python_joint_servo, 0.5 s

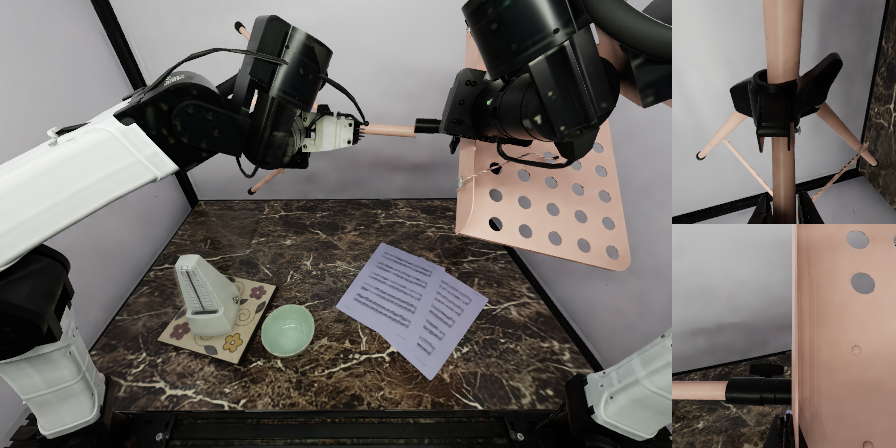R joints 64 92 126 -73 61 45, 289 -183 472, 95 -8 -32, -13 -98 -16, 3. L joints -62 107 127 -49 -60 67, 342 73 435, 97 1 -26, -26 5 -97, 14. Camera -86 1 580, 76 1 -65, 0 -100 -1
right.servo_j([1.124, 1.603, 2.191, -1.266, 1.071, 0.779])
right.gripper.move(0.003)
left.servo_j([-1.080, 1.872, 2.215, -0.850, -1.039, 1.177])
left.gripper.move(0.014)

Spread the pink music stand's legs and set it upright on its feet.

right.servo_j([1.129, 1.578, 2.193, -1.286, 1.110, 0.731])
right.gripper.move(0.000)
left.servo_j([-1.072, 1.840, 2.213, -0.870, -1.038, 1.209])
left.gripper.move(0.000)
